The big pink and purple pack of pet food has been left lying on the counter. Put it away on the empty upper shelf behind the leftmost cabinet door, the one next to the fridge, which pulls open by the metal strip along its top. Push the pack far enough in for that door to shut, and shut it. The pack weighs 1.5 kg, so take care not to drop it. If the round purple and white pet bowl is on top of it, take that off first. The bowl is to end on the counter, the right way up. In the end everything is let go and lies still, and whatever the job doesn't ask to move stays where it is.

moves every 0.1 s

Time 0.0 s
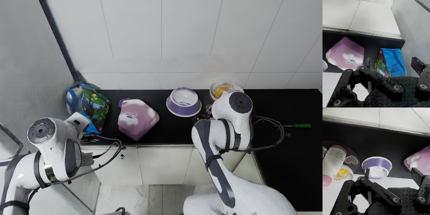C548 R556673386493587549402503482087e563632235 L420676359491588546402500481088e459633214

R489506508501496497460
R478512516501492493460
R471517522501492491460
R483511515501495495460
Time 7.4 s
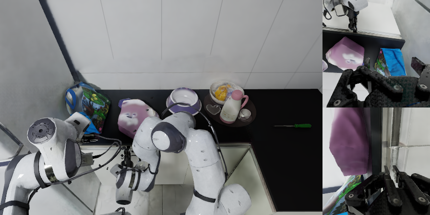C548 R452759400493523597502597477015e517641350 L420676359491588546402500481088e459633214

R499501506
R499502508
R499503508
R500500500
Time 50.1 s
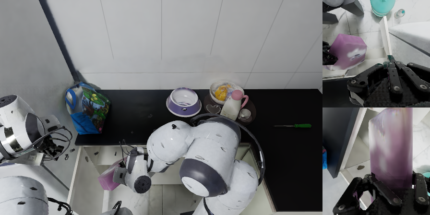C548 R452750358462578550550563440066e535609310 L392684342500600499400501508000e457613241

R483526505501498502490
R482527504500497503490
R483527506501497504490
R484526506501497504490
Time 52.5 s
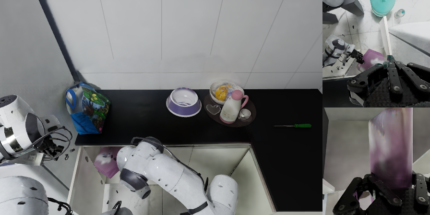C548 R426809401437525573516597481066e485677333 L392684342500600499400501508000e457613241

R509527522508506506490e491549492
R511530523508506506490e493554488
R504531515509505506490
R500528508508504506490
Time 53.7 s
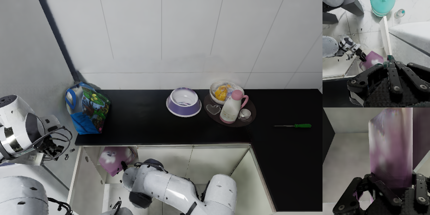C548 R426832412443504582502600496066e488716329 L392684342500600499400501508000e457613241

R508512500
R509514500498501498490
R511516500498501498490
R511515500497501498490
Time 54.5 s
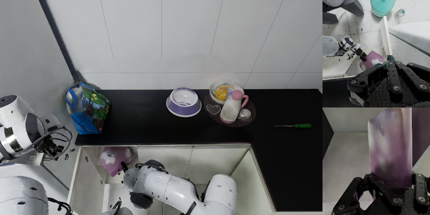C548 R426834412443504582503600497066e489718329 L392684342500600499400501508000e457613241

R510510500
R509509499
R506507499
R503504499
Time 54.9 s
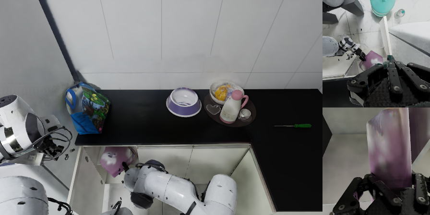C548 R428836412443506582504600495066e489718329 L392684342500600499400501508000e457613241

R502503499
R502502499
hold
hold
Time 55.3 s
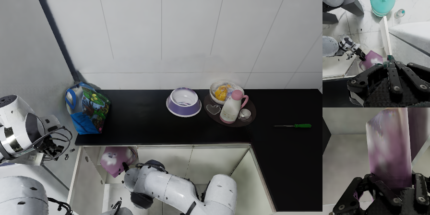C548 R428837412444507582504600495065e489718329 L392684342500600499400501508000e457613241

hold
hold
R500500500500500500522
R500501500500500500522
R500501500500500500522
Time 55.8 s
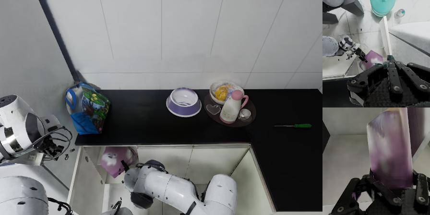C548 R429837412444507582504600494077e489718329 L392684342500600499400501508000e457613241

R499499501501500500515
R499501501500500499506
R499504501
R503506495499500499500
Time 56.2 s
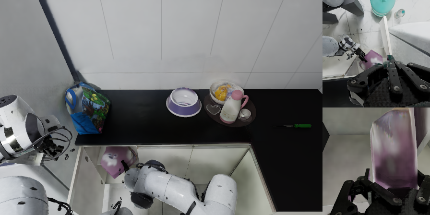C548 R429838412444508583505600493088e489719329 L392684342500600499400501508000e457613241

R507507488498500499500
R513506481
R514503479
R512501482e492495488
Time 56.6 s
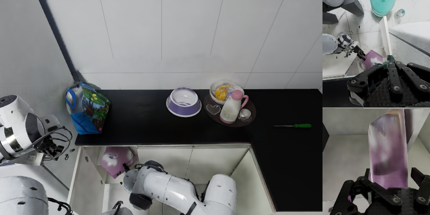C548 R432839406444509582505600492088e488717328 L392684342500600499400501508000e457613241

R507501489e495498491
R505501492
R506502492
R508503492
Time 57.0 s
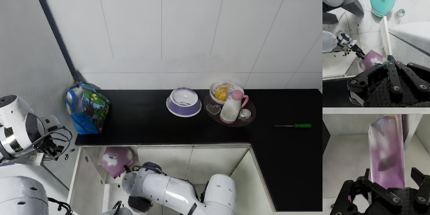C548 R435839402444509583505600492088e486716325 L392684342500600499400501508000e457613241

R506502491
R505501492
R505502493
R505502492
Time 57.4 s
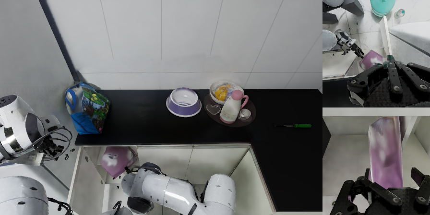C548 R437839399444509582505600492088e485715324 L392684342500600499400501508000e457613241

R505502493
R503502496
R501502498
R501502499
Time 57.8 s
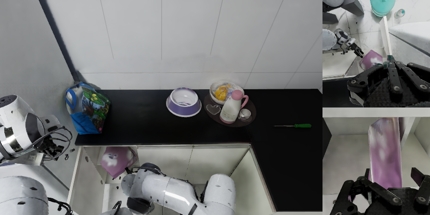C548 R438839398444509582505600492088e485715323 L392684342500600499400501508000e457613241

R501503499
R501503499
R501503499
R501502499
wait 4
R491497488501499500460 L499505499500499500500
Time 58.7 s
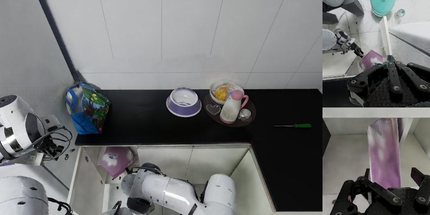C548 R438840398444510582505600492088e485715323 L392684342500600499400501508000e457613241

R482494477502499501460 L497511499501497501500
R477491468502498501460 L495515499501497501500
R488494482501500500460 L496509499
R490494486501500500460 L496508499500498501500
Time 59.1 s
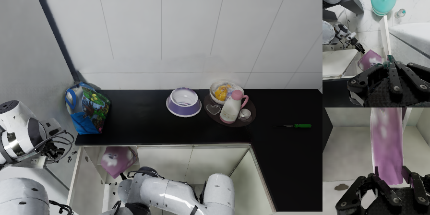C548 R430837388442508581505600494049e483714318 L391688341500600501400500505000e457613241

R485493482501499501460 L494510499500498502500
R477491471501498501460 L494515498500497502500
R486494481501499501466 L495510499
R484496495501501500476 L495511499500498502500
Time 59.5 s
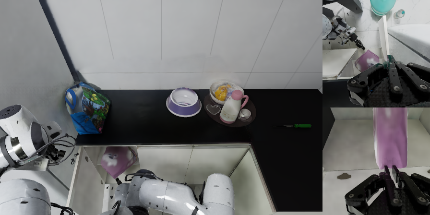C548 R423835379441506580504600496009e481713315 L389693341498600501400498501000e457613241

R475498501501500500486 L493517499499497502500
R472499511499500499500 L491523498500496502500
R482500523497500498500e505500516 L491522499500496502500
R494500535497499498500e505496521 L491520498500496502500
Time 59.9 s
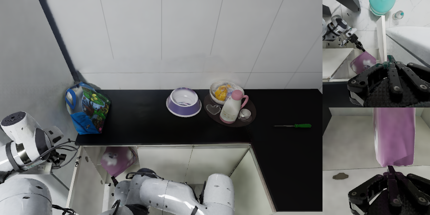C548 R414834384440508580505600494000e482713317 L387701340496600501400496496000e457612243

R496498537497499498500 L492521498500496502500
R495498534497499497500 L491522499500496502500
R494498531496499497500 L492521499500496503500
R495497533496499498500 L492521499500496503500
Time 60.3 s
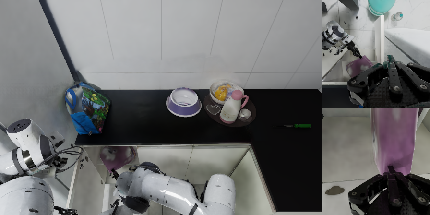C548 R413834398440514578509599489000e484712324 L384710340494600501401494490000e457611246

R497497536496500498500 L492521498500496502500
R497498535497499498500 L491522498500496502500
R496498534497499498500e505504507 L491521498500496502500
R497499526498499498500e503505502 L492521498500496502500
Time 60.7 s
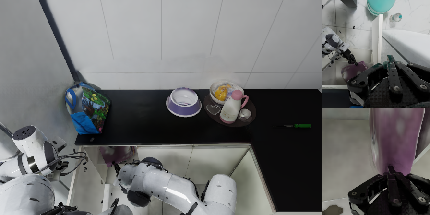C548 R411832412439519577513598485000e486712329 L381718339492600501402492484000e455609251

R498501516 L491521498500496502500
R500502506499500500500 L491521498500496503500
R501501504 L492522499500496503500
R502500504 L492521498501496502500
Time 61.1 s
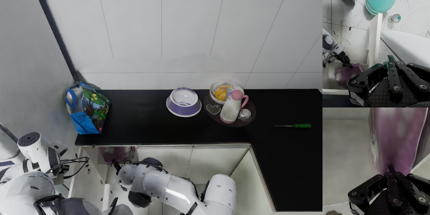C548 R411833414439520577513598485000e487713329 L379727338489599501403489478000e453607256

R503500504 L491521498501496502500
R504499504499501500500 L491521498500496502500
R504499503e497498495 L492521499500496502500
R505499503e496498494 L492521499500497502500
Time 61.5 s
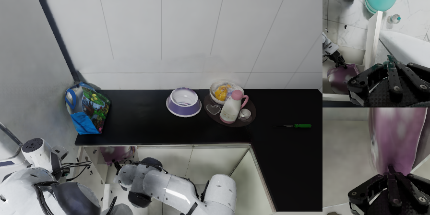C548 R411832414439521577513598484000e486712329 L376735338487599501405488472000e449606263

R504499501 L492521498500497503500
R513494496499503499500 L492522498500496502500
R521489492499505499500 L492521498500496502500
R526481485497506498500 L494517499500497502500
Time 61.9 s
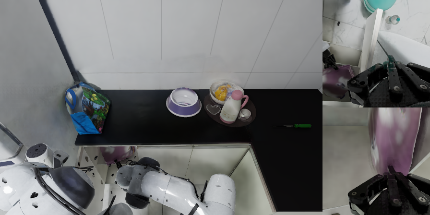C548 R416831413442523579514597482000e484708327 L374743337485599500407486467000e445605271

R526480481496505498500 L496513499
R518487489497503498500e493472495 L498507500e494500505
R507494498e498490499 L498503499e495501500
R500501502e501502502 Le496501497
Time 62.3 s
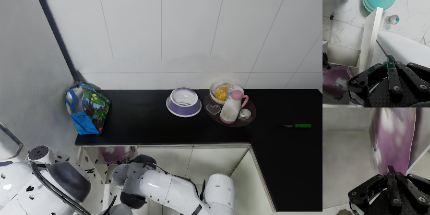C548 R422826408446527580516596478000e480697324 L373747337483599501407485466000e442605273

R500501502e501502501 Le497500496
Re500501501 Le496501496
Re500500501 Le496501496
Re500500501 Le496501496
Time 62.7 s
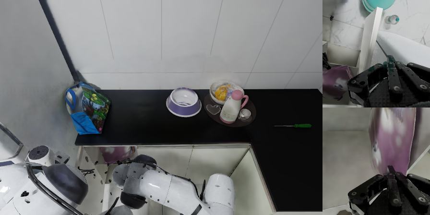C548 R422826409446527580515596478000e481697324 L373746337483599500407484466000e441606272

Re500500501 Le495501495
Re500500500 Le495501495
R511492493498503499500 L499505500
R512492492498503499500 L499505500
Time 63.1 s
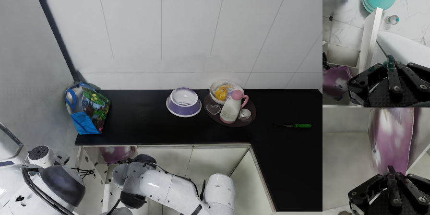C548 R424825408448528581516596476000e480695324 L372747337483599500407484466000e440606271

R507493494e497487497 L499504501e495501503
Re499500498 Le495501497
R509492493496503498500 L499504500500499500500
R508490493496503498500e498480497 L499504499e495501500
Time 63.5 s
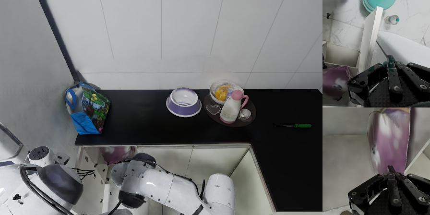C548 R427823406450532581517595473000e480690323 L372748337483599500407484465000e438606272

R511479486494504496500 L499507500
R515480484493504495500 L499509501
R527481482493506495500 L499511500
R530481485495506497500 L499511501
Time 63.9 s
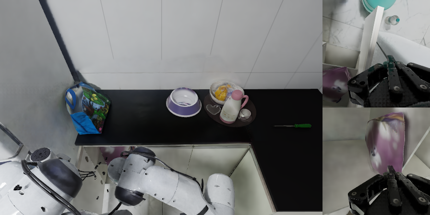C548 R434815400458542580520591462000e480675322 L372751337483599500408484465000e437606276

R534489486496506497500 L500510501
R534494487498505499500 L500510500
R533494490499504500500 L500510500
R536497491501504500500 L499509500
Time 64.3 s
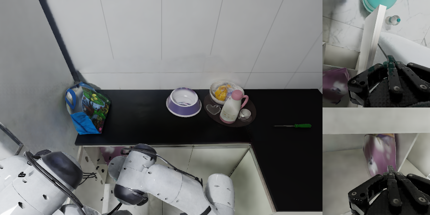C548 R448813395464546581519589458000e481668320 L372755337483599500408484465000e435607281

R523497494 L499506501
R521496494501503500500 L499506500
R527497493500504501500 L499508500
R538497492500505500500 L499510500
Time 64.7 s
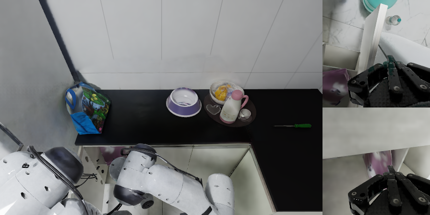C548 R460812393469546583517589458000e481666319 L372758336483599500408484465000e434607284

R523496494 L500507501
R520496494500503500500 L500506501
R527496493500504500500 L499507500
R536497491501504500500 L499509500
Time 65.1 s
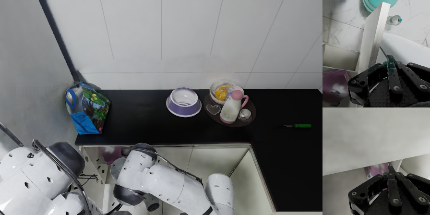C548 R469812391472546584515589456000e481665319 L372760337484599500408485465000e434608288

R522496494 L499507501
R516497495500502501500 L499504501
R516498496500503500500 L499504500
R518497496500503500500 L499504500
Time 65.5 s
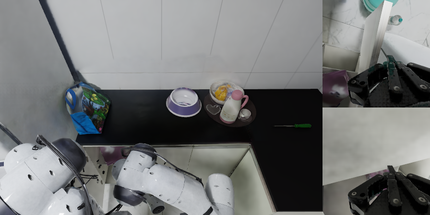C548 R479811388475546585513589456000e481664319 L372763337484599500408485465000e433609292

R513497497 L499504500
R510498497500501500500 L498503500
R509498498 L498502500
R507498498501501500500 L499502500
